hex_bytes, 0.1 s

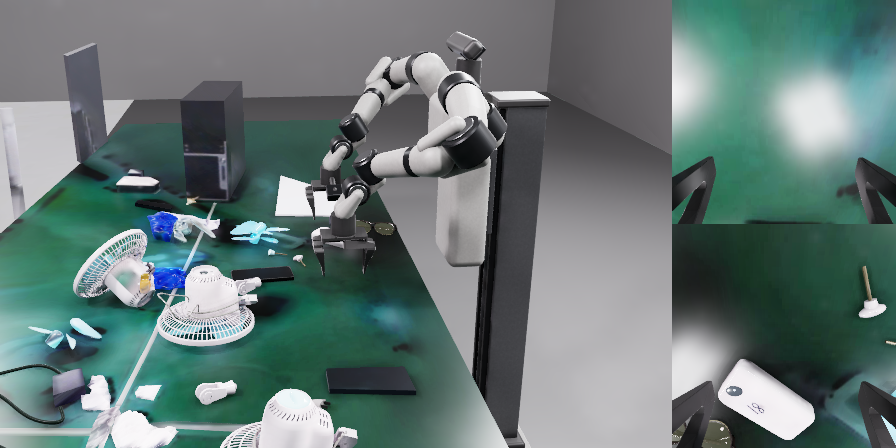R -13 698 1987, 1 100 0, -99 1 -12, 89. L 18 702 1618, 1 100 0, 99 -1 12, 89. Camera 824, 0 34 94, 100 0 0

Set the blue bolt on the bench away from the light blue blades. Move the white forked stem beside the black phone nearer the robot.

8078628107FD80C72602B8657848147FA802877027
